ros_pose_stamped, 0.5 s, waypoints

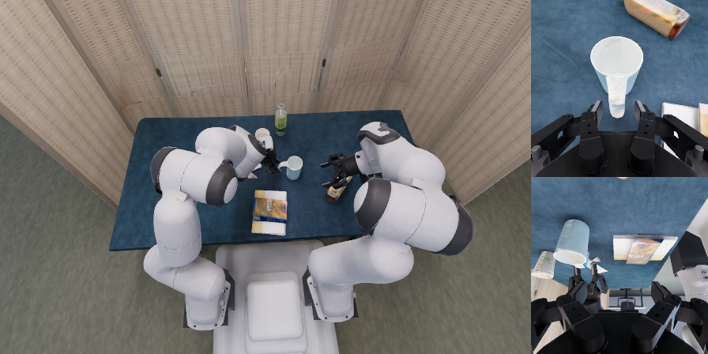R 377 -248 206, 6 78 -62, -100 8 0, 85. L 503 -70 97, 2 -57 -82, -100 -5 1, 44. Camera -169 -1 1174, 50 -1 -87, -5 -100 -2
right_pose: {position: {x: 0.3769, y: -0.2481, z: 0.2065}, orientation: {x: -0.610, y: 0.661, z: 0.297, w: 0.322}}
right_gripper: {position: 0.0849}
left_pose: {position: {x: 0.5035, y: -0.0697, z: 0.0967}, orientation: {x: 0.691, y: -0.657, z: 0.216, w: 0.211}}
left_gripper: {position: 0.0443}

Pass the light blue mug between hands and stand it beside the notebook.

right_pose: {position: {x: 0.3767, y: -0.2479, z: 0.2063}, orientation: {x: -0.610, y: 0.661, z: 0.296, w: 0.322}}
right_gripper: {position: 0.0850}
left_pose: {position: {x: 0.5055, y: -0.0772, z: 0.0865}, orientation: {x: 0.691, y: -0.657, z: 0.217, w: 0.209}}
left_gripper: {position: 0.0445}
